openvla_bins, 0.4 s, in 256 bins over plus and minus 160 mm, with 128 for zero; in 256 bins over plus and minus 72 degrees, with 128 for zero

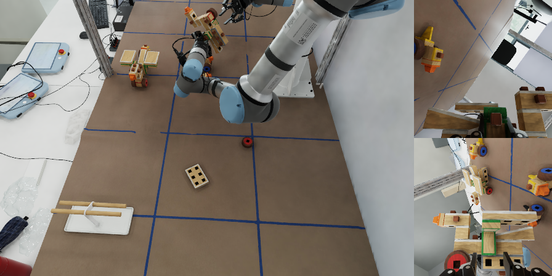R 81 -582 1274, -72 69 -7, 54 62 56, 45. L -12 -485 1257, 14 -72 68, -54 -63 -56, 32. Camera 1007, 0 -58 -82

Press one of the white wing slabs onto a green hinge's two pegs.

123 135 126 128 130 130 132 128 128 128 128 128 128 0
